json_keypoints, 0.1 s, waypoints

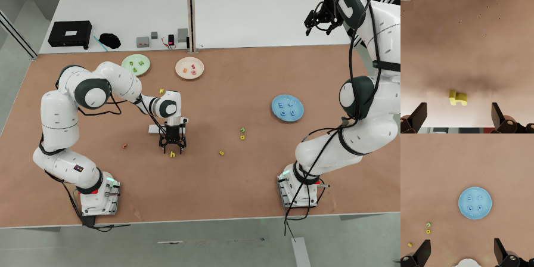R 493 -544 523, -4 2 -100, 0 -100 -2, 89. L 158 141 19, -71 7 -71, -9 -100 0, 89. Camera -311 2 1197, 45 -2 -89, -4 -100 0
{"right": {"points": [498.1, -545.7, 642.9, 492.6, -489.2, 524.0, 492.9, -598.2, 522.2]}, "left": {"points": [243.0, 132.7, 103.6, 153.6, 86.2, 18.6, 163.1, 194.8, 19.1]}}

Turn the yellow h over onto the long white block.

{"left": {"points": [239.9, 135.5, 102.9, 150.8, 88.9, 17.6, 160.0, 197.5, 18.3]}}
